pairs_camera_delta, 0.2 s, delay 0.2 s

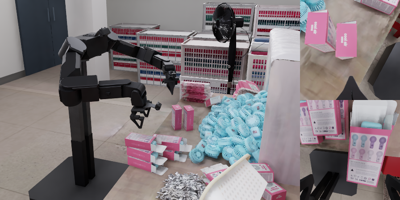R -34 103 1573, 14 86 49, -30 51 -81, 98. L 143 -45 2044, 11 96 -24, -98 7 -20, 0. Camera 866, 0 -94 -34

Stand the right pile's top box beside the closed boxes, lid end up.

R: position x=-1 y=+22 z=-23 rotation rx=+0.3 ry=+1.3 rz=+6.2 grip=+2 | L: position x=+0 y=+0 z=+0
